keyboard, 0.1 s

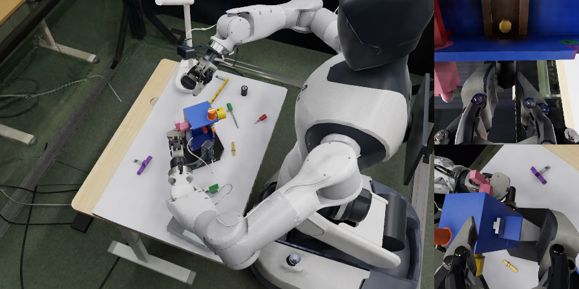R -87 956 826, -58 52 -63, -48 40 78, 69. L -140 1072 733, -14 -1 99, 1 100 1, 20. Camera 1244, 0 84 54, 100 0 0

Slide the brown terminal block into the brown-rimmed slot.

L> d1 w1 x5
